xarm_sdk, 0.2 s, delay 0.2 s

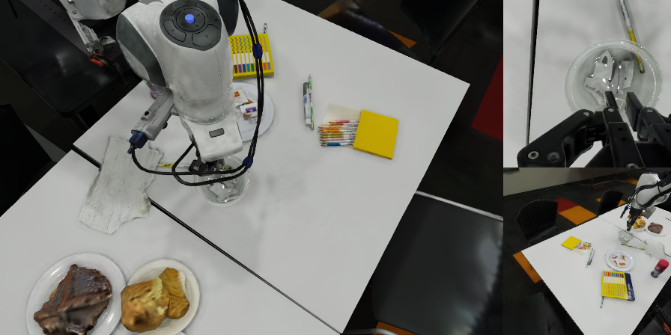R 637 -178 116, -1 0 -100, -25 97 0, 16. Camera 900 -372 716, -30 35 -89, 75 66 0
arm.set_servo_cartesian([637.0, -177.8, 116.0, 180.0, -0.6, -165.4])
arm.set_gripper_position(155)

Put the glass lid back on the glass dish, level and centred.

arm.set_servo_cartesian([637.9, -177.4, 113.0, 179.8, -0.2, -165.3])
arm.set_gripper_position(548)
